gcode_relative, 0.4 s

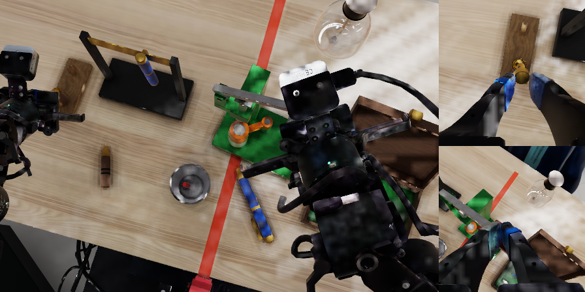R 320 -70 311, 72 25 -65, 50 -84 23, 0. L 299 311 88, 57 9 -82, 17 -99 1, 14. Camera 135 -21 818, 21 6 -98, 27 -96 0

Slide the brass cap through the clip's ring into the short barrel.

T2 G91 G1 X5.5 Y1.1 Z0.8 A-1.4 B9.5 C-0.4 S0.0
